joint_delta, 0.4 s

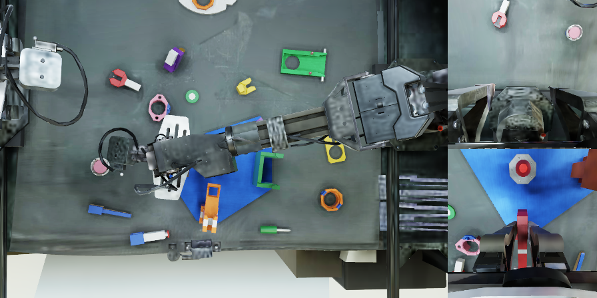R joints 12 40 -28 1 77 20, -119 47 59, -1 0 -100, -99 13 1, 14. L joints -2 -35 31 0 90 -3, -5 290 244, 1 -7 -100, -100 0 -1, 63. Camera -122 0 852, 3 -6 -100, 0 -100 6

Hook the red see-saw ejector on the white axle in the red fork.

R503499513500488502486
